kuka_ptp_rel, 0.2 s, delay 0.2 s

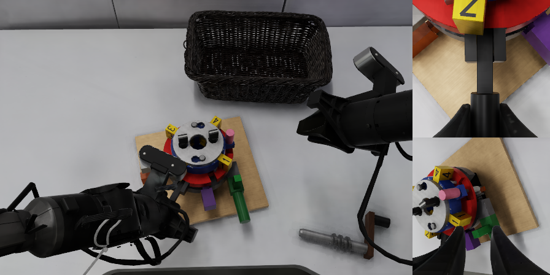R joints 15 74 -55 32 50 17, 282 -150 208, 34 52 -79, -19 -78 -59, 19. L joints -56 88 -41 24 29 -44, 205 69 73, 34 -19 -92, -47 -88 1, 17. Camera -9 9 698, 50 -1 -87, -1 -100 1

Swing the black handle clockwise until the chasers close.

R: GRIP(20.4)
L: PTP_REL {A1 2.04, A2 -0.61, A3 0.67, A4 -2.77, A5 -1.14, A6 6.32}
L: GRIP(0.0)
